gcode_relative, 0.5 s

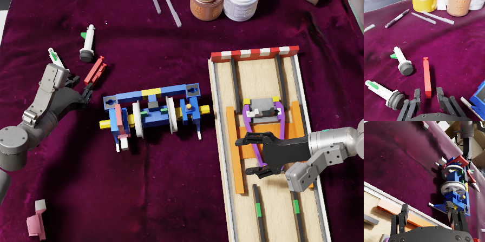R 382 -109 125, -7 88 -47, 70 38 61, 65. L 555 272 59, 79 -37 -50, -42 -91 0, 29. Camera 126 13 1113, 32 2 -95, 6 -100 0

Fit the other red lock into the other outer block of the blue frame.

T1 G91 G1 X0.2 Y0.0 Z0.3 A0.0 B0.0 C0.0 S65.8
T2 G91 G1 X12.6 Y-5.1 Z-8.3 A0.0 B0.0 C0.0 S29.5
